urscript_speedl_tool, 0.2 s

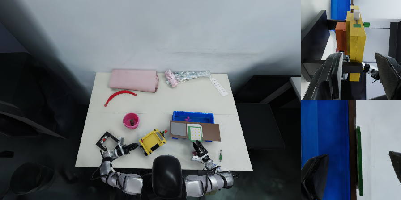R 291 1050 232, -45 1 89, 0 -100 1, 77. L -103 1051 216, 91 1 41, 0 -100 1, 43. Camera 1146, -1 88 47, 100 1 0

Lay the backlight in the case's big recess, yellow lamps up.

speedl(in_tool([0.003, 0.001, 0.001, 0.00, 0.00, 0.00]), a=5) # right
rq_move(14) # right
speedl(in_tool([0.000, 0.000, 0.000, 0.00, 0.00, 0.00]), a=5) # left
rq_move(119) # left
